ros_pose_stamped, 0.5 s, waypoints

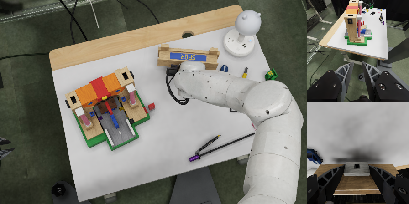R 551 -291 84, 49 -18 -86, 35 94 0, 60. L 389 327 222, 15 -61 -78, -97 -24 0, 21. Camera 83 -37 1230, 31 -8 -95, -26 -96 0
right_pose: {position: {x: 0.5509, y: -0.2906, z: 0.0838}, orientation: {x: 0.169, y: 0.948, z: -0.048, w: 0.265}}
right_gripper: {position: 0.0600}
left_pose: {position: {x: 0.3895, y: 0.3266, z: 0.2220}, orientation: {x: 0.741, y: -0.583, z: 0.261, w: 0.206}}
left_gripper: {position: 0.0214}

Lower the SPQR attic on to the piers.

right_pose: {position: {x: 0.4818, y: -0.2327, z: 0.2055}, orientation: {x: 0.413, y: 0.877, z: 0.101, w: 0.224}}
right_gripper: {position: 0.0192}
left_gripper: {position: 0.0220}
